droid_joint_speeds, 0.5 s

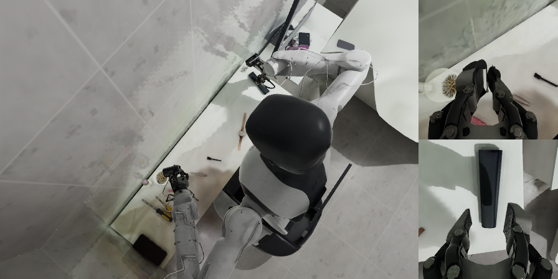R joints -10 3 -5 -117 5 37 54, 311 -426 57, 17 -4 -98, -23 -97 0, 52. L joints -15 7 47 -134 26 7 -4, 346 231 145, 68 -49 -54, -58 -82 2, 2. Camera 144 247 1383, 13 -17 -98, -78 -62 0

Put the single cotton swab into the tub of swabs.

[0.00, 0.00, 0.00, 0.00, 0.00, 0.00, 0.00, 0.56, -0.09, -0.04, -0.10, 0.39, -0.13, -0.39, 0.02, 1.00]
